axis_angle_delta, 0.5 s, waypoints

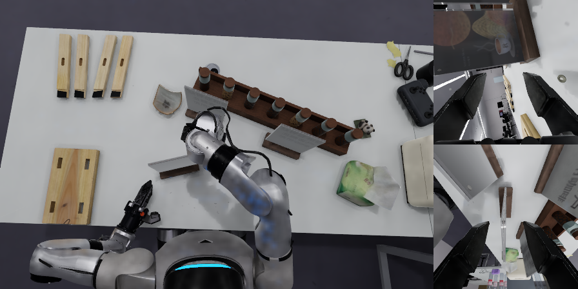R 286 -28 192, -3 -10 -99, 97 -25 0, 50. L 192 161 78, 89 -40 -20, -16 14 -98, 55. Camera 155 2 849, 20 -5 -98, -2 -100 5

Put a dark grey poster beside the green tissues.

right position: -0.3 0.0 -3.6; rotation: 0.54 0.55 0.64 0.4; gripper: 0.0
left position: 0.0 -0.1 0.0; rotation: -0.43 0.65 -0.62 0.2; gripper: 5.6
